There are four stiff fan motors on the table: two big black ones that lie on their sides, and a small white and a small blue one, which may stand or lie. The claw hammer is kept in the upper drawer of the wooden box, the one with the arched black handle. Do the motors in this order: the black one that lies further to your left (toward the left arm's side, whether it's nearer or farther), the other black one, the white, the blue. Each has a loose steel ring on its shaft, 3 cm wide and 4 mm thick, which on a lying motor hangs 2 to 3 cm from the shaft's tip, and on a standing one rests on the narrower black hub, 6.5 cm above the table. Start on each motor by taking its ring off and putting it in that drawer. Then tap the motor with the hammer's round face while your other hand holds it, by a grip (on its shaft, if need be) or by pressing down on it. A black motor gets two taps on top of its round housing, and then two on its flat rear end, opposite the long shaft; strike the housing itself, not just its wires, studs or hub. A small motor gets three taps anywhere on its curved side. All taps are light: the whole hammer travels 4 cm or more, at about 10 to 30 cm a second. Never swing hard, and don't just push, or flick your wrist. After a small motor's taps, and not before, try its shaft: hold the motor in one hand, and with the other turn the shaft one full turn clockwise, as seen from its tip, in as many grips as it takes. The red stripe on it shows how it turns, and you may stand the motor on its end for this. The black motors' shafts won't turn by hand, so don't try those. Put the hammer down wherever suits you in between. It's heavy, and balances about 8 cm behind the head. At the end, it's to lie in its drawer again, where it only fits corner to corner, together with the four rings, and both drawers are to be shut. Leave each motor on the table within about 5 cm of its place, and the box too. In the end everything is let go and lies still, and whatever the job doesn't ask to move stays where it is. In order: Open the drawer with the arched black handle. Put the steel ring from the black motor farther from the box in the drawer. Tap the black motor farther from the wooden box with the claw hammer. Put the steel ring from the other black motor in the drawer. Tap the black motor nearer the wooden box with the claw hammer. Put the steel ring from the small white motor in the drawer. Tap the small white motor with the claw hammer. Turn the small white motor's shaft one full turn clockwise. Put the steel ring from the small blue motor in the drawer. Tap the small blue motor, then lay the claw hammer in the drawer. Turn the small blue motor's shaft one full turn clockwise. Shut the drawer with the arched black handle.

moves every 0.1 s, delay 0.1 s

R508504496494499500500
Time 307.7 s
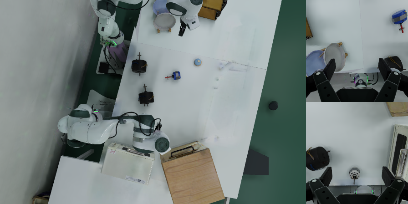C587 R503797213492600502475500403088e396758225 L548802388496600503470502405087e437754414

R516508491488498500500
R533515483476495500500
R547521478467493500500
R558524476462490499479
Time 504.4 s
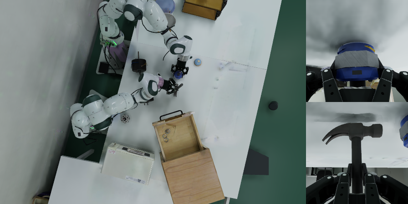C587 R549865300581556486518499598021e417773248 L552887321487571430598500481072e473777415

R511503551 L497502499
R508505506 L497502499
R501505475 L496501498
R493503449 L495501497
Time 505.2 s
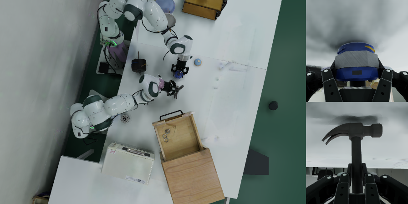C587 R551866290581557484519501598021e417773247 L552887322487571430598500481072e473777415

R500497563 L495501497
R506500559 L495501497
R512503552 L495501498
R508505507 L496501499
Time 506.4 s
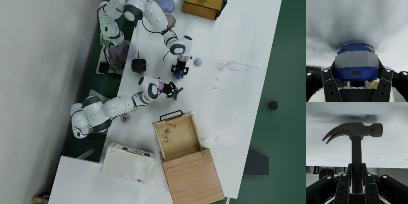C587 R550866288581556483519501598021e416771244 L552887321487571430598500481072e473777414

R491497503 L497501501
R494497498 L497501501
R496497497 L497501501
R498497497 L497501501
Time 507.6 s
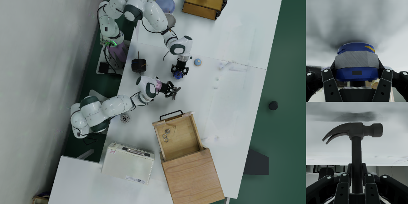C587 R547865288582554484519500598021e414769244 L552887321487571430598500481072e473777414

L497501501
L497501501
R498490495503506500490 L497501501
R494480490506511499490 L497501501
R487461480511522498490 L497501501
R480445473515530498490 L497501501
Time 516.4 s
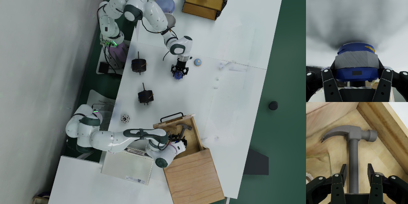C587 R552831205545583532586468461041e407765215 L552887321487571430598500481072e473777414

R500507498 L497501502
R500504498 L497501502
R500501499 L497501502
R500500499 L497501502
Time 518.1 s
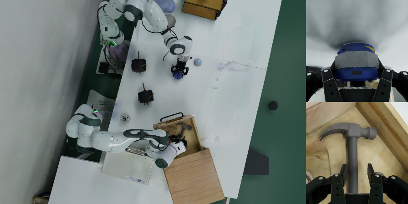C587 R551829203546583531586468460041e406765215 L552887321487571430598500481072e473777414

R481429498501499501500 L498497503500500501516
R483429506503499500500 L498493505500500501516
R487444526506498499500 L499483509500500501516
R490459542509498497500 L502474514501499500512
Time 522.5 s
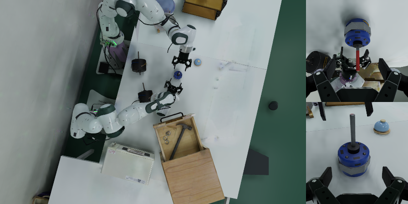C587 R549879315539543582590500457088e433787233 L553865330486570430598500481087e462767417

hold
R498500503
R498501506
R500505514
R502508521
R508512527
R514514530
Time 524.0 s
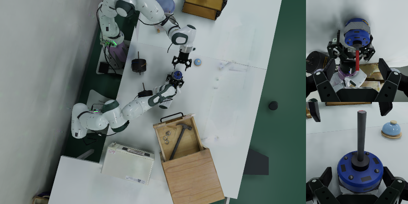C587 R553885329538542582591500458088e438797240 L553865330487570430598500481087e462767417

R504501499
R502501500
hold
hold
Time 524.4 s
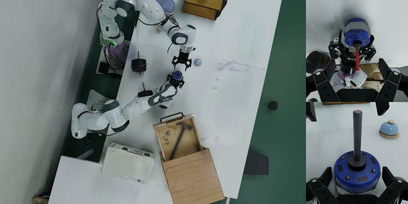C587 R554885329540543581590500456088e438797241 L553865330487570430598500481087e462767417

R500500500501500501460
R500500500501500501460
R500499499501500500460
R500499500501500500460
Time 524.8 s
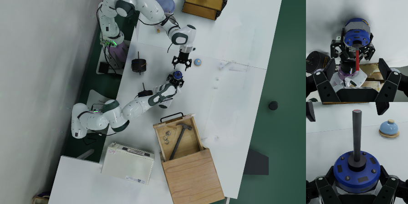C587 R554885329540543581590500456076e438797241 L553865330487570430598500481087e462767417

R500499500501500500460
R500499500501500500460
hold
hold
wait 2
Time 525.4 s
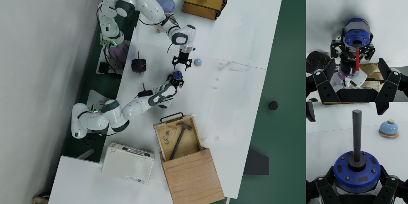C587 R554885329540543581590500456076e438798240 L553865330487570430598500481087e462767417

hold
R500500500
R500500500
hold
R500502500
R499504500
R499504500
R499504500
R499504500
R499504500
R499504500
R499504500
R499504500
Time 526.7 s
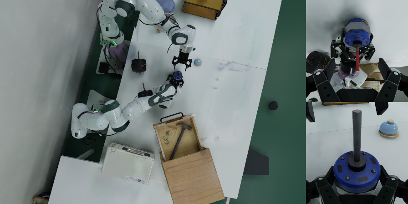C587 R554885329540542581590501456076e438798240 L553865330487570430598500481087e462767417

R499504500
R499504500 L499492499508500502500
R499504500 L499483498516500503500
R499504500 L498468495531497503493
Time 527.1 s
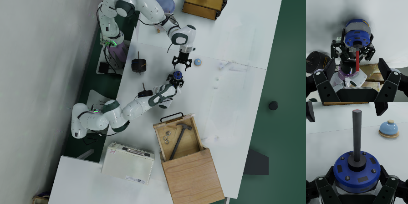C587 R554885329540542582590500456076e438798240 L553865330486574434598502482087e461766415

R499504500 L497454494542495503493
R500504500 L496452494547489499480
R500503500 L497456495548484495486
R499503500 L498475497540483492477
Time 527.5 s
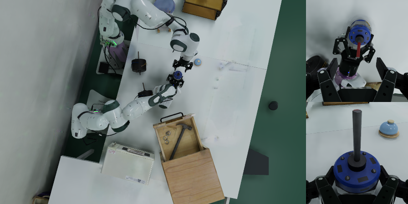C587 R554885329540542582590500456076e438798240 L552853326490595470599508491067e458765407

R499504500 L500492499533484492489
R500503500 L503513503522488495487
R500503499 L505526506515492498500
R500503499 L507535508509495500493
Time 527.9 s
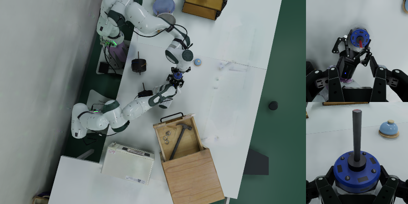C587 R554885329540542582590500456076e439798240 L550851323500600495600500505053e456766399

R500503500 L507539509506497501500
R500504500 L507535507503498500484
R500504500 L506531505502499499488
R500503500 L504522505502499499481
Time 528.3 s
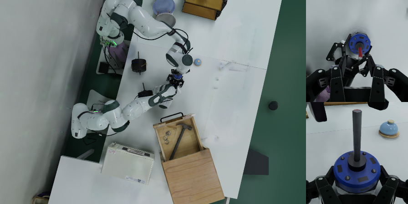C587 R554885329540542582590500456076e439798240 L551862324499600498600501507037e459768398

R500504500 L502515506503500499492
R500504499 L502509506503500499493
R500504500 L502505506503500499500
R500504499 L502504506503499498500
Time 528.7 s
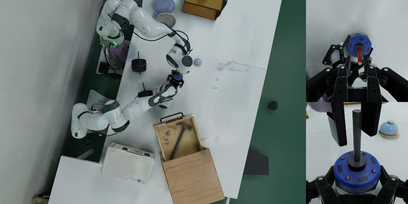C587 R554885329540542582590500456076e439798240 L551865324498600498600502507029e460769397

R500504500 L502504506503499498500
R500504500 L502504506
R500504500 L502503507
R500504500 L501503506502500499470
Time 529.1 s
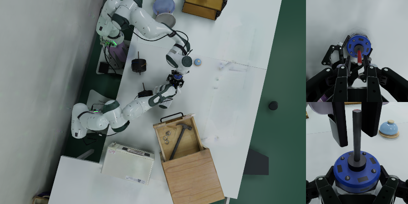C587 R554885329540542582590500456076e439798240 L552865325499600499600501507029e460769397

R500504500 L501501504501500500470
R500504499 L500500502500500500471
R500504499 L499499501500500500486
R500503499 L497499500500500501490
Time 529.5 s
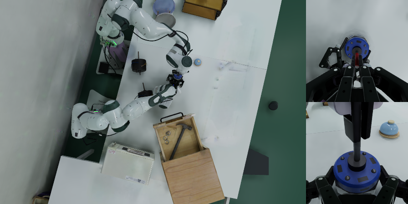C587 R554885329540542582590500456076e439798240 L552866325500600500600500507009e460769397

R500503499 L497499500500500501490
R500503499 L497499500500500501490
R500503499 L497499500
R500503499 L497499500
R500503499 L497499500
R500503499 L497499500
R500503499 L497499500
R500503499 L497499500
R500503499 L497499500
R500503499 L497499500
R500503499 L497499500
R500503499 L497499500
R500503499 L497499500
R500503499 L497499500
R500503499 L497499500
R500503499 L497499500
R500503499 L498500500500523501490
R500503499 L498500500500546501490
R500503499 L498500500500565501490
R500503499 L499500500500574500490
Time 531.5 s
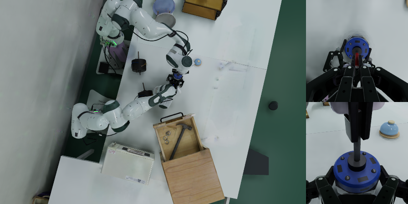C587 R554885330539542582590500457076e439798240 L552866326500600500597500474009e460769397

R500503498 L499500500500577500490
R501503498 L500500499500579500490
R501504497 L500500499500580500490
R501504497 L501500498500580500490
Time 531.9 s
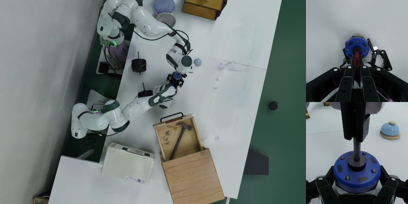C587 R554885330539541582590500457076e439798240 L552866326500600500550500413009e461769399

R501504497 L501500498500580500490
R501504497 L501500498500580500490
R501504497 L501500497500580500490
R501504497 L501500497500580501490
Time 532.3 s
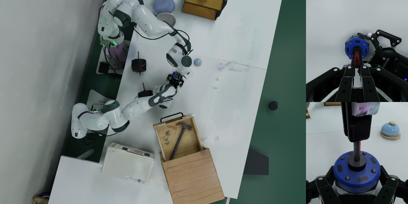C587 R554885330539541582590499457076e439798240 L552866326500600501472501404010e463770402

R501504497 L501500497500580501490
R501504497 L501500497500580501490
R501504497 L502500497499580501490
R501504497 L501500496499580502490
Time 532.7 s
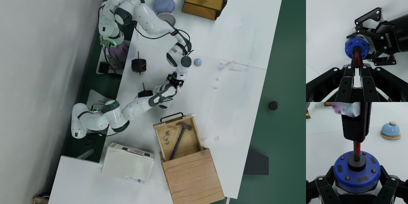C587 R554885330539541582590499457076e439798240 L552866326501600501411501454010e465771404

R501504496 L501500496499580502490
R501504496 L501500496499580502490
R502504496 L501500496499580502490
R502504496 L501500496499579502490
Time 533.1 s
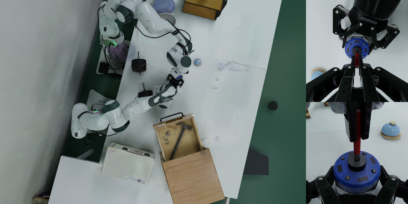C587 R554885330539541582591499458076e439798240 L552866326501600501406501533010e467772407

R502504496 L501500496499579502490
R502504496 L501500496499579502490
R502504496 L501500496500579503490
R502504496 L501500496500579503490
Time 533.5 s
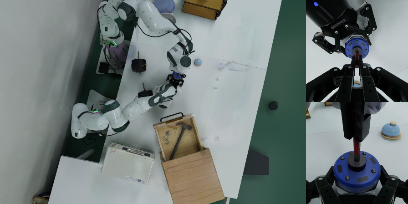C587 R553885330539541582591499458076e439798240 L552866326502600501458500591009e469774410

R502504496 L501500496500579503490
R502504496 L501500496499579503490
R502504496 L501500497498556503490
R502504496 L501500497498533503490
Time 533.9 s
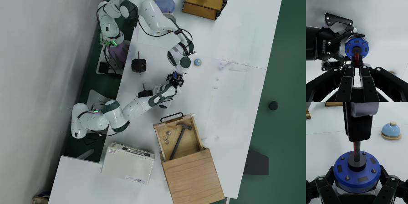C587 R553885330539541583591499458076e439798240 L552866326502600502532497595009e472776413

R502504496 L501500497498516503514
R502504496 L501500497498508503512e511512508
R502504496 L501500497498504503512e511511508
R502504496 L506499497497502501500
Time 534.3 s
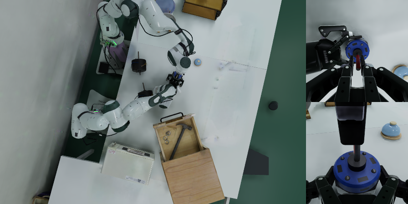C587 R554885330539541583590500457076e439798240 L549866326500600503544497590022e473777414

R502504496 L512499498496501500500
R502504496 L512500498497500499500
R501504495 L511499498
R501504495 L508499499
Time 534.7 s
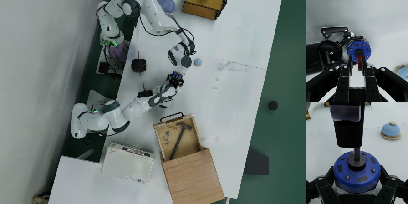C587 R554885330539541583590500457076e439798240 L551866326498600500545500589022e475779416

R501503495 L505499500
R501503495 L503499501
R501503495 L502499501
R501503495
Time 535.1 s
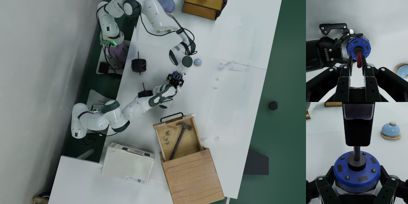C587 R554885330539541583590500457076e439798240 L552866325499600500545501589022e476780416

R501503495
R501503495 L500499500500478499500
R501503495 L500499500500456499500
R501503495 L499500501501439500500
R501503495 L497499501501430500500
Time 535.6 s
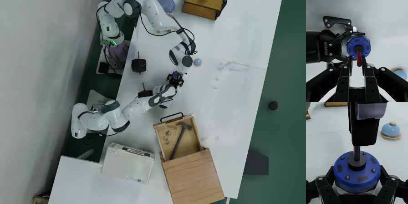C587 R554885330539541583590500457076e439798240 L553866325500600499515501599022e475779415

R501503495 L496497501501427500500
R501503495 L496495501501425500500
R501503495 L496495501501424500500
R501503495 L495495500500424500500
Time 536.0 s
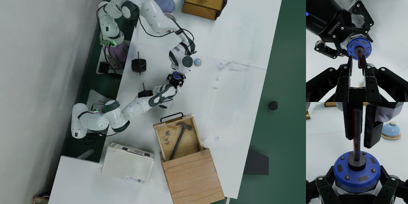C587 R554885330539541583590500457076e439798240 L553867326500600500444500583022e473777412

R501503495 L494496499500446500500
R501503496 L494496498500468500500
R501503496 L494497498499484500478
R501503496 L494498499499491501478
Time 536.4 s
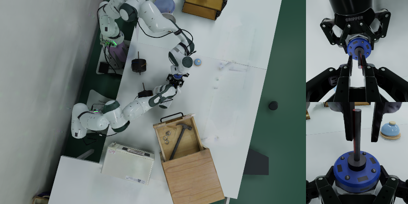C587 R554885330539541583590500457076e439798240 L554866326501600501415500553021e471775409

R500503496 L494499500499494501479
R497503500 L496499500499495501490
R497503500 L496499500499496501490
R497503500 L496499500499497501490
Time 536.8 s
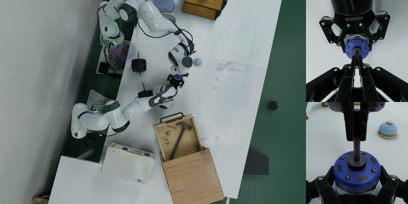C587 R555885329540541582590501456076e439798240 L553866325500600500413500550009e470775409

R497503500 L496499500
R497503500 L496499500
R497503500 L496499500
R497503500 L496499500
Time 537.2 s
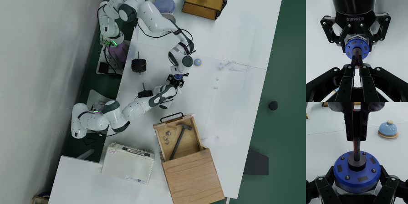C587 R555885329540541582590501456076e439798240 L553866325500600499412500548009e470774409

R497503500 L496499501
R497503500 L496499501
R497503500 L496499501
R497503500 L496499501
R497503500 L496499501501523500490
R497503500 L496499501501544500490
R497503500 L496499501501562500490
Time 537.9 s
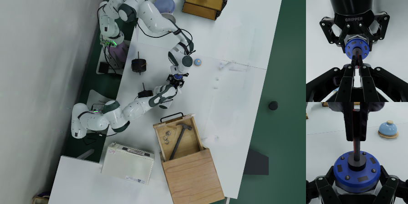C587 R555885329540541582590500456076e439798240 L553866325500600499421501561009e470774409

R497503500 L496499501501571500490
R498503500 L497499500501575501490
R498503499 L497499500501576501490
R498503499 L497499500501576502490
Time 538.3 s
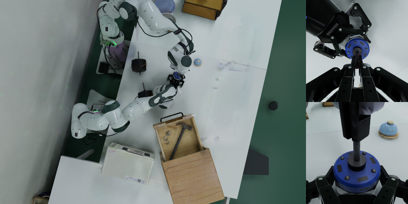C587 R554885329540541582590500456076e439798240 L553866325502600499480501598009e471775412

R498503499 L497499500501577502490
R498503499 L497499500501555502490
R498503499 L497499501501533503490
R498503499 L498499501501517503520
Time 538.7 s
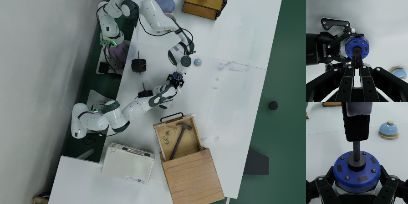C587 R554885329540541582590500456076e439798240 L553866325502600499537500593009e473777414

R498503499 L498499501501509503520
R498503499 L498499501501506503520
R498503499 L502499501500504502511
R498503499 L508501503
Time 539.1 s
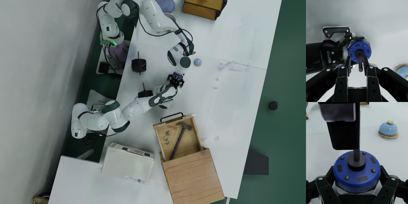C587 R554885329540541582590501456076e439798240 L549865325500600501544499590029e474777415

R498503499 L511502504
R498503499 L510503502
R498503499 L506502499
R498503499 L502500498
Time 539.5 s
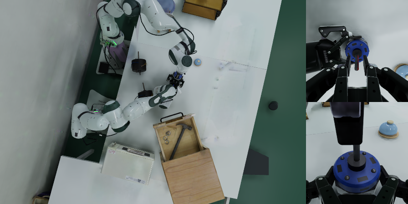C587 R554885329540541582590501456076e439798240 L552866326499600499545501589029e475779416

R498503499 L499498498
R498503499 L498497499
R498503499 L499498500
R498503499
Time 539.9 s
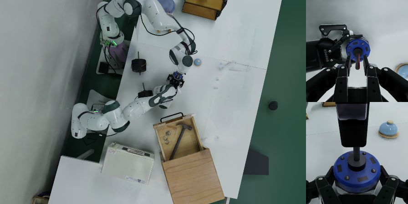C587 R554885329540541582590501456076e439798240 L552866325499600499545502589029e476780416

R498503499
R498503499
R498503499
R498503499
R498503499
R498503499
R498503499
R498503499
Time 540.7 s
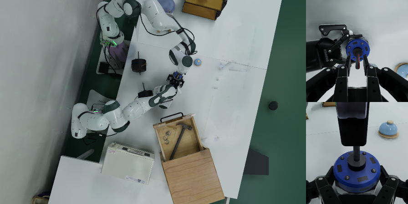C587 R554885329540541582590501456076e439798240 L552865326500600500545501589029e476779416

R498503499
R498503499
R498503499
R498503499
R498503499
R498503499
R498503499
R498503499
R498503499
R498503499
R498503499 L500491499
R498503499 L500483499
R498503499498499500514 L498465501500500500506
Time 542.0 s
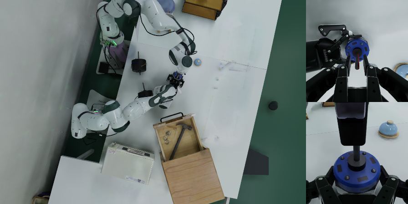C587 R554885329540541582590501456076e439798240 L552865326500600500545500589029e475778416

R498503499 L495450502500500501506
R496496495498499500512 L490439506500501501522e486485508
R493488491498499500509 L485435510499501501516e484483513
R490472487 L481437515499501501534
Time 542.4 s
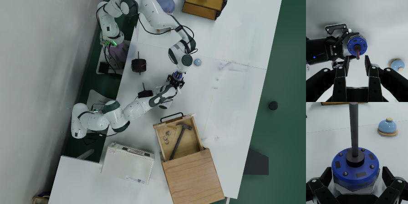C587 R555887328541542581589501455088e439798239 L550850326501600502544498590048e471775416

R486460484 L480440518498501502522
R478444481 L481448517499501502531
R473433479 L482455516499502501519
R462425490499498502500 L486467512499502501517e491493515
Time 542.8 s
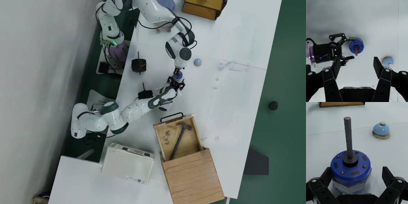C587 R555877322542541580588500453088e435792237 L544834330501600501543499590080e465769420

R453423503499498505500 L490476510499503501507e497498515
R442423517498497507500 L495487507498503502505
R436425524497497508500 L500494506
R431428518494493507500 L503498504
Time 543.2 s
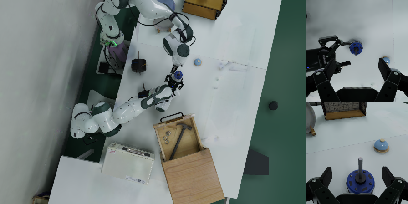C587 R546856325541542581588505453088e424778236 L541828332500600502544498590087e463767421

R428431509490490507500 L503499503
R428440491485481506471 L503498502e514512513
R428447476480475505471 L504497502e515513514
R433464455474470503460 L504498501
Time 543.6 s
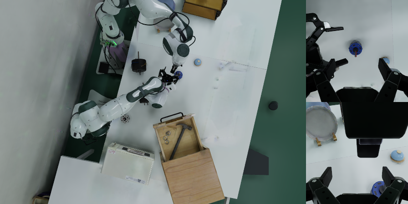C587 R530837328526552581594503467071e410766237 L541828333501600502545498589087e464768423

R439477442470467502460 L504500500
R447491432465467502460 L503500499
R455497429463468501460 L501498498
R465498426460472500471 L500497498e507507503
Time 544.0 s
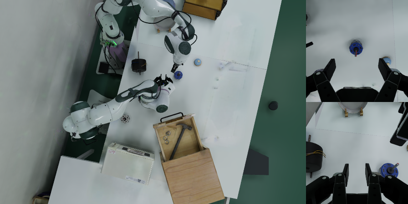C587 R516833310501577564600498501019e402761235 L542829333499600499546502589087e467771425

R471497423459474499484 L500496499e506506502
R477492419457479498494 L500497499
R481486417456482496500
R483478416455487494500
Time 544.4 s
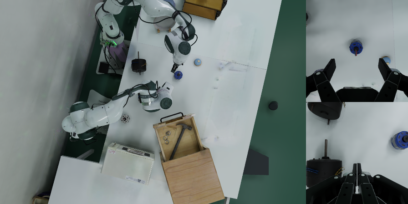C587 R511834285493596525597500526003e400760235 L542828333499600499545501589087e468772426

R484472416454490492500
R483465416454495489497 Le506506502
R482461417455498487497 Le506506503
R479460418457502485497
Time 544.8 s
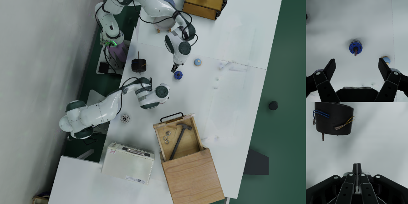C587 R512828260504598480594503534001e394758237 L542828333500600500545500589087e469773426

R477461420458504484500
R478472427466504486500
R481482434473503488500
R486494450483502491500
